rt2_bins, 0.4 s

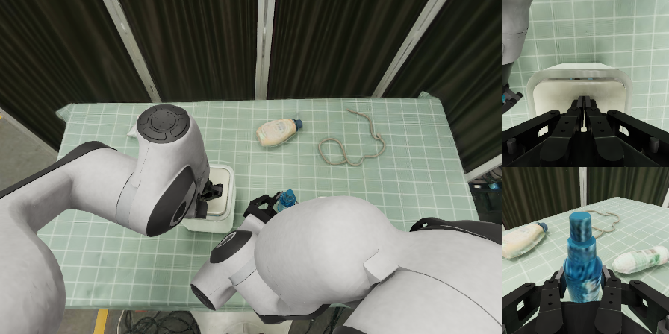R 454 -110 80, 73 -54 -41, -60 -80 0, 38. L 423 103 193, 0 2 -100, 5 100 2, 1. Camera 206 -28 884, 40 2 -92, 3 -100 0

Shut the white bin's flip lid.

0 128 128 128 128 128 128 255 128 128 123 128 128 127 254
